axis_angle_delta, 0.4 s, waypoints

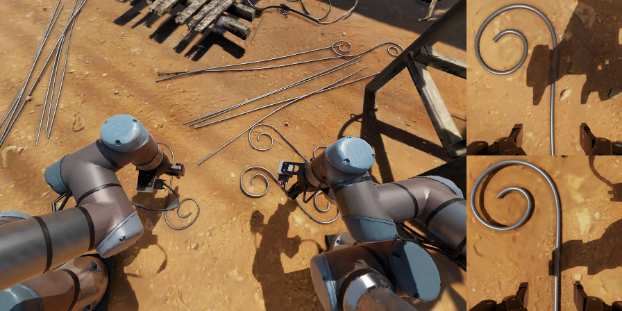R 230 -262 57, 0 0 -100, -58 82 0, 55. L 311 183 46, 0 0 -100, 12 99 0, 68. Camera 117 -8 673, 38 -7 -92, -8 -100 4

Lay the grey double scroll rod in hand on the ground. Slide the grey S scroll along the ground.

right position: -0.6 0.8 -3.8; rotation: -0.53 0.72 0.45 0.1; gripper: 5.5
left position: -0.5 0.4 -3.8; gripper: 6.8
